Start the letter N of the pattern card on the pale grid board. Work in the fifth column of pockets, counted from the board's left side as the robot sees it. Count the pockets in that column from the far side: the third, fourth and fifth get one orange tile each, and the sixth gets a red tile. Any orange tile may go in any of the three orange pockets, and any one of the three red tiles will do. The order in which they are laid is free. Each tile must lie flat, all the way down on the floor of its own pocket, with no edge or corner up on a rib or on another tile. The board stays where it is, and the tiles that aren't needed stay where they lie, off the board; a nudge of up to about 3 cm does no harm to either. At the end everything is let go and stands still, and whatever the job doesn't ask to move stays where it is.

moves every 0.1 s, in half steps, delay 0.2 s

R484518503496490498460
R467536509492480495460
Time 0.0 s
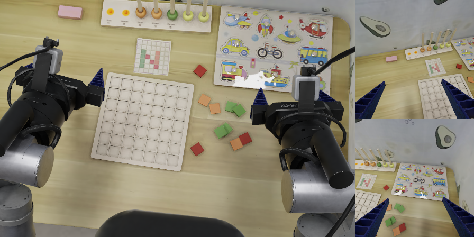C577 R554726320496559581600501504104e554720215 L449723334522555580596501473103e425721228

R455548514489472493460e557488507
R447552514489466493463e569484514
R443566515485460489475
R431572518483456491490
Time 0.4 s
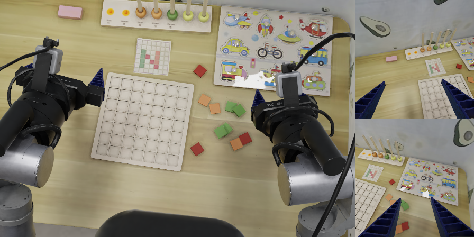C577 R547733322485563576598498521051e559719217 L449723334522555580596501473103e425721228

R425578520483454489500
R423582520483452489500e524474568
R427582518481454489500e518470575
R439584519483456487500
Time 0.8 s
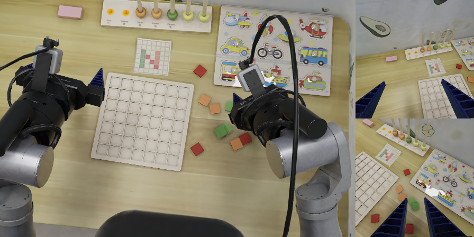C577 R532748325467573560585496552034e565716226 L449723334522555580596501473103e425721228

R447574516485460491500
R457568512485466493500
R467560509487472493500
R474554506489476493500
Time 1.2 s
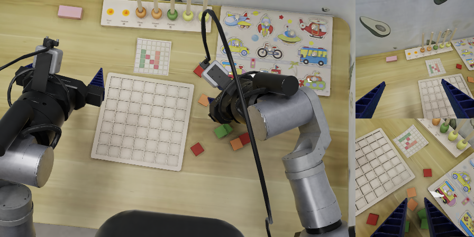C577 R519765328457582539564498577034e565710240 L449723334522555580596501473103e425721228

R486536503494486496500
R496520500
R498510500
R496502500e508496501
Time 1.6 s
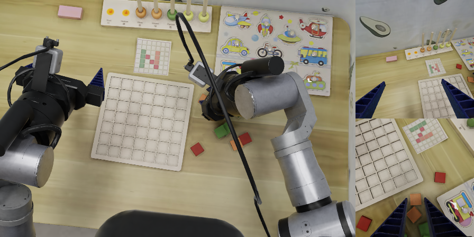C577 R515774329455585527553501585034e561707249 L449723334522555580596501473103e425721228

Re510496501
R504500502
hold
hold
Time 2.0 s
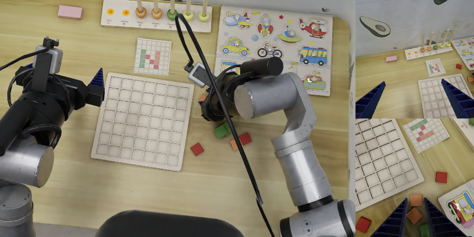C577 R515775329455585527553501585034e562706249 L449723334522555580596501473103e425721228

hold
R502514502502498500500
R502528500502494500500
R502530494
R498520496
R496512500
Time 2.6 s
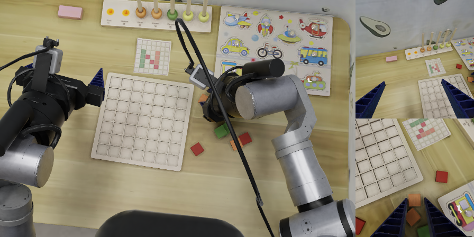C577 R516778329455585527551500586034e561706249 L449723334522555580596501473103e425721228

R494508498e509492507
R496504498e511492507
R504504500
hold
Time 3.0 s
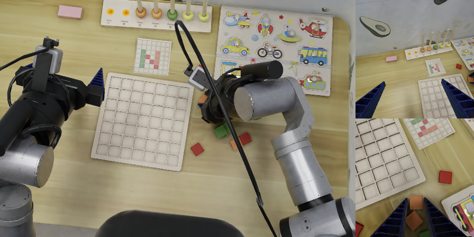C577 R515780329454585527551500586034e562706250 L449723334522555580596501473103e425721228

hold
hold
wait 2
R500500500500500500482
R500500500500500500482
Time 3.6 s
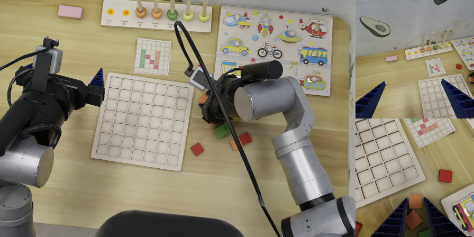C577 R515780329454585527551500586034e562705250 L449723334522555580596501473103e425721228

R500500500500500500491
R500500500500500500493
R500500500500500500493
R500500500500500500493
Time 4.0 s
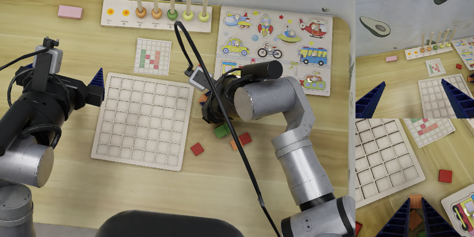C577 R515780329454585527551500586024e562705250 L449723334522555580596501473103e425721228

R498482498
R496464498
R477464494502492502490
R459470489506484505490
R432476483509476507490
R414484477511470509490
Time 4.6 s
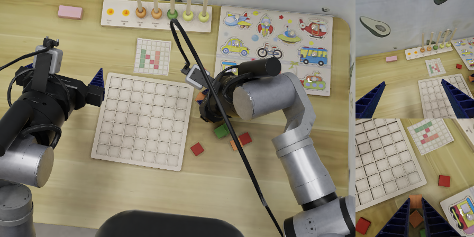C577 R512774329452584526547499588024e563705250 L449723334522555580596501473103e425721228

R404492476513468511490
R408500477513470511490e485496511
R426516480509476507490e489492515
R451526486506480504490
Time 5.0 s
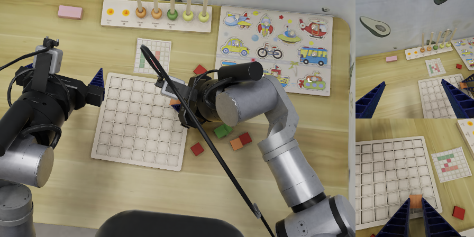C577 R494771325441578522528494596024e559706250 L449723334522555580596501473103e425721228

R473524490502490502490
R492520497
R500514500e513486513
R498508498e519482516
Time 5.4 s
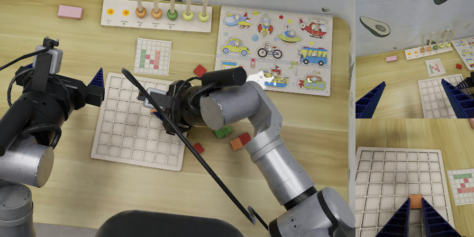C577 R485775322437575518517491598024e557705252 L449723334522555580596501473103e425721228

R506506500
R502504500
hold
hold
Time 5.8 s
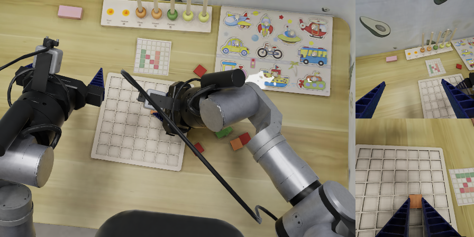C577 R485777322437575518517491598024e559703254 L449723334522555580596501473103e425721228

hold
hold
R498502500
R498506500
R498508498
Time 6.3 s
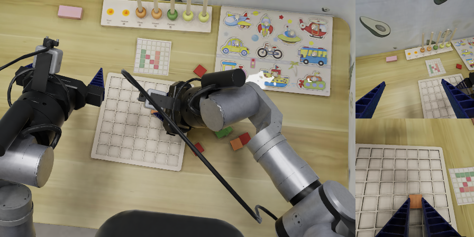C577 R485777322437575518517491598024e559703254 L449723334522555580596501473103e425721228

R500508498e509488509
R502506498e513486511
R510506499
R506502498
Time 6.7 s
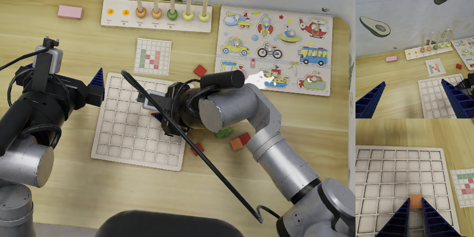C577 R484778322436575518517491598024e559702255 L449723334522555580596501473103e425721228

R506502496
R506504496
R504504494e515490507
R504502496e513488507
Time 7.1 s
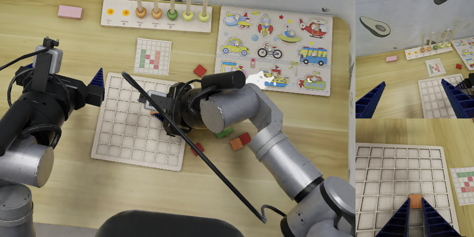C577 R485778322437575518517490598024e560701255 L449723334522555580596501473103e425721228

R506502500
hold
hold
hold
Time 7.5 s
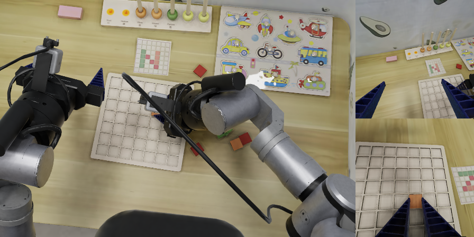C577 R486778321437575518517491598024e562700256 L449723334522555580596501473103e425721228

hold
R502502498
R502502498
hold
hold
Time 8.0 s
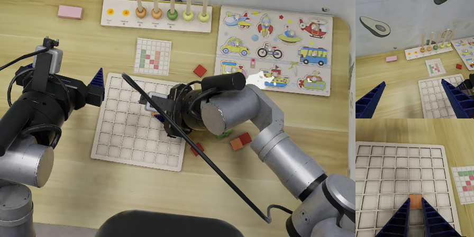C577 R486778321437575518517491598024e562700256 L449723334522555580596501473103e425721228

hold
hold
R500500500500500500514
R500500500500500500510
R500500500500500500506
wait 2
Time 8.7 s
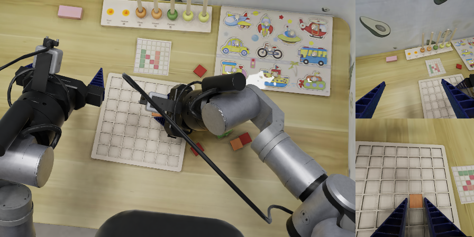C577 R486779321437575518517491598034e562700256 L449723334522555580596501473103e425721228

hold
R502482500
R506464500
R518466503496514498500
R529474508492532495500
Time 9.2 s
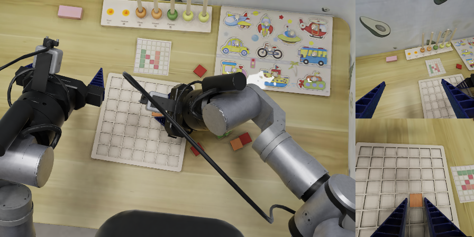C577 R487777321437575518517491598034e564700256 L449723334522555580596501473103e425721228

R541484505487544491500
R548486502485550491500
R560490503483560489500
R569492506479568488500
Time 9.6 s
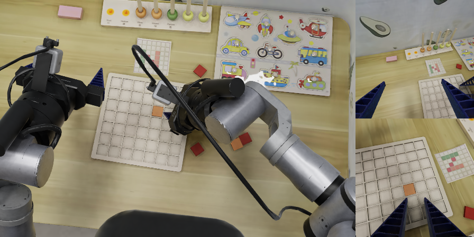C577 R494772322447580528543497590034e569699254 L449723334522555580596501473103e425721228

R571496506479570488500
R569500506479572488500
R558506503481564489500
R553508508483556489500
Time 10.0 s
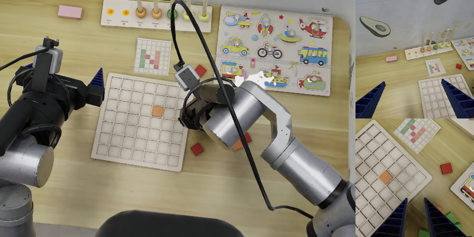C577 R510772323473589536583503556034e570699253 L449723334522555580596501473103e425721228

R543514507485546491500
R533516505487540493500
R518516503494522496500
R502512504
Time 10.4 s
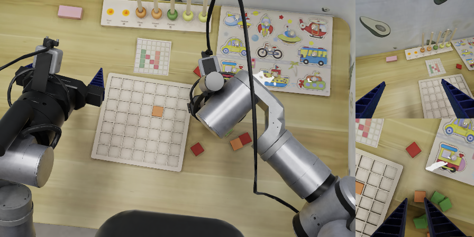C577 R521775324493595531598501519034e565699256 L449723334522555580596501473103e425721228

R498506502
R496502498
hold
hold
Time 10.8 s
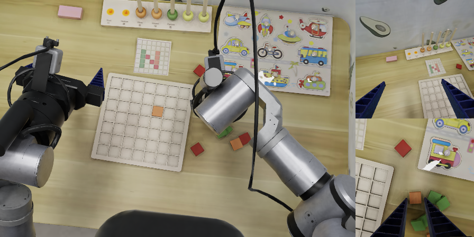C577 R523777324496595530599500513034e563700256 L449723334522555580596501473103e425721228

hold
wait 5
R502512502500496500500
R502522502500494500500
R502522498
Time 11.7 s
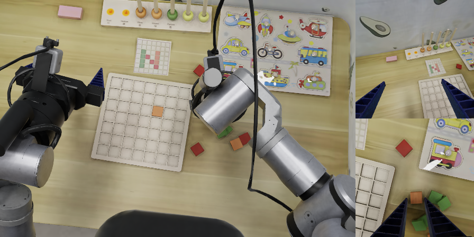C577 R522777324495595530599501514034e563700256 L449723334522555580596501473103e425721228

R500516498
R500508500
hold
hold
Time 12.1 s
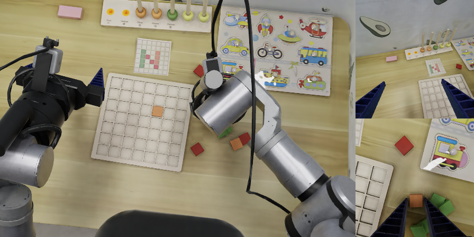C577 R522781324495595530599501516034e562700256 L449723334522555580596501473103e425721228

hold
R500500502500500500483
R500500502500500500483
R500498502500500500490
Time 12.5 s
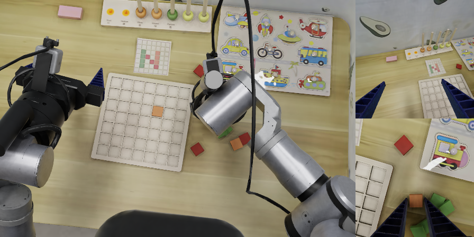C577 R522781324495595530599501516030e562700256 L449723334522555580596501473103e425721228

R500498502500500500493
R500498500500500500493
R500500500500500500493
R498482500
R496464498
R472460496504508502490
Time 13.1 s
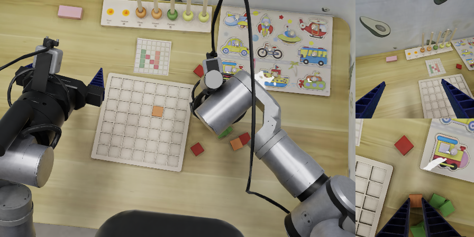C577 R522780324495595529599501516024e562700256 L449723334522555580596501473103e425721228

R449468490508514503490
R412478479511518507490
R395486472513522509490
R383496467513522509490
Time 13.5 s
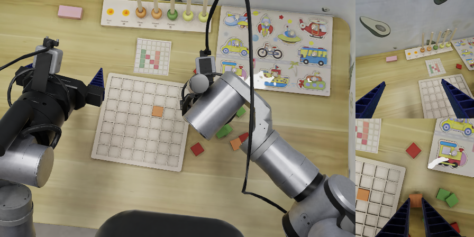C577 R515773323496594534600502507024e559701256 L449723334522555580596501473103e425721228

R387506467511524509490
R409518471509520507490
R436528479506516505490e456502498
R469528488502510502490e483492509
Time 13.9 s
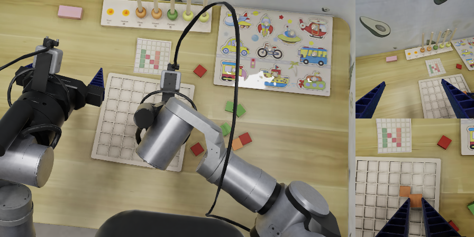C577 R492772318497590544599509490024e547706253 L449723334522555580596501473103e425721228

R492520499
R502512502
R500508498
R498504498e509490511
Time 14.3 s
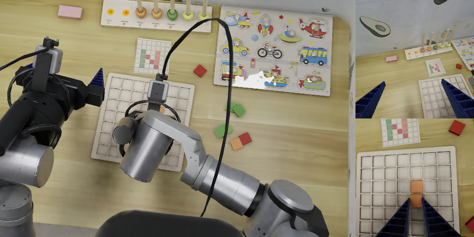C577 R486777316498589545598510484024e542706254 L449723334522555580596501473103e425721228

Re509490511
R506498505
R504500502
hold
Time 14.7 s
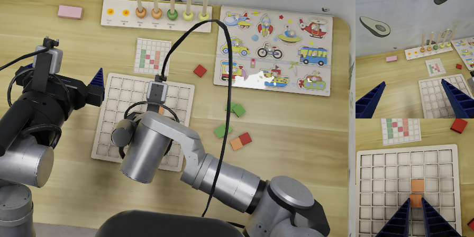C577 R485778316498589545598510484024e542705255 L449723334522555580596501473103e425721228

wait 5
R500504500
R500508500
R502506498
R502502496e511490513
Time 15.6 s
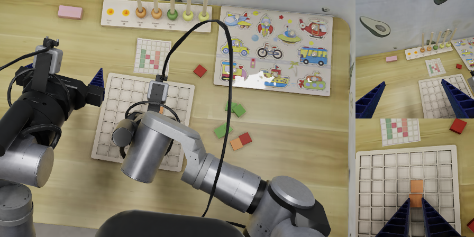C577 R486778316498589546598510484024e543704255 L449723334522555580596501473103e425721228

R502500496e513486517
R504498502
R500498498
R502500498
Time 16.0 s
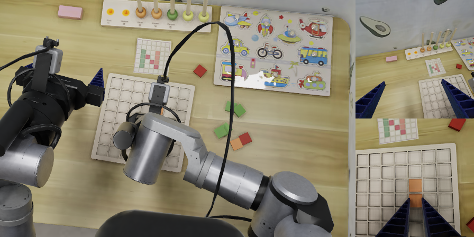C577 R486779315498589545598510484024e544703257 L449723334522555580596501473103e425721228

R502500500
Re507492507
Re507492507
hold
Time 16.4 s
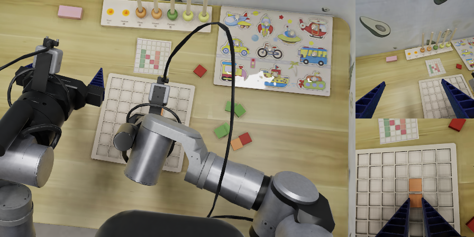C577 R486779315498589545598510484024e544703257 L449723334522555580596501473103e425721228

hold
hold
hold
R500500498
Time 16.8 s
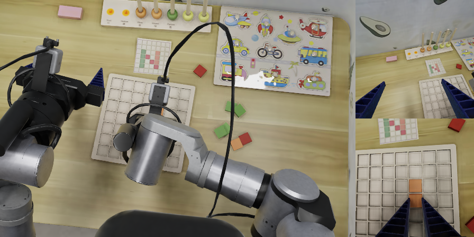C577 R486779315498589546598510484024e545702257 L449723334522555580596501473103e425721228

R500500498
R500500496
R502500496
Re509490509
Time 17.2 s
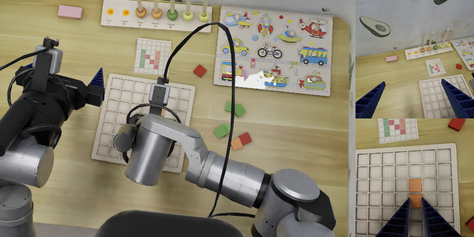C577 R486779315498589545598510484024e545702258 L449723334522555580596501473103e425721228

R504502498e507490509
hold
hold
hold
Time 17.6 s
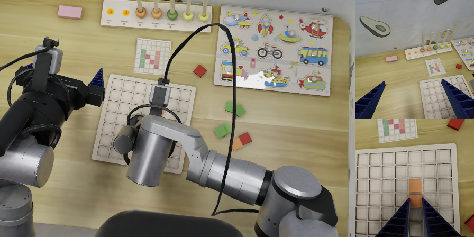C577 R487779314498589545598510484024e546701259 L449723334522555580596501473103e425721228

R500500498
R502500496
R504500496
R504502498
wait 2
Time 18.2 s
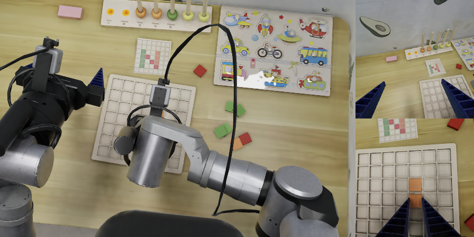C577 R487779314498589546598510484024e546701259 L449723334522555580596501473103e425721228

R502502498500500500514
R500502498500500500510
R500500500500500500506
hold
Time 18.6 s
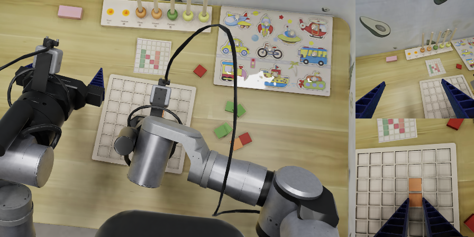C577 R487779314498589546598510484030e546701259 L449723334522555580596501473103e425721228

hold
hold
R500480500
R504464500
R526466498500512500500
